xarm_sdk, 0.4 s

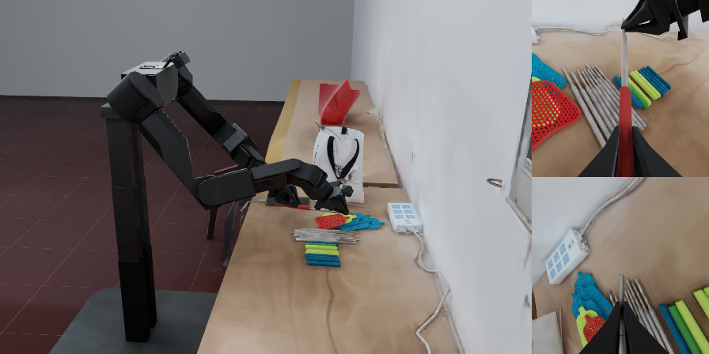R 648 -160 127, 66 21 -72, -38 -73 -56, 4. L 488 -41 94, 67 -65 -36, -59 -76 27, 12. Camera 573 -1763 821, -10 93 -34, 99 11 0
right.set_servo_cartesian([648.0, -160.1, 126.6, -142.0, -23.8, -45.3])
right.set_gripper_position(33)
left.set_servo_cartesian([488.5, -41.2, 94.2, 143.4, -63.3, -4.0])
left.set_gripper_position(103)

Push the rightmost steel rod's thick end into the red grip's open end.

right.set_servo_cartesian([642.9, -156.7, 126.6, -142.2, -23.7, -44.9])
right.set_gripper_position(0)
left.set_servo_cartesian([494.2, -46.1, 95.9, 142.7, -63.4, -3.5])
left.set_gripper_position(0)
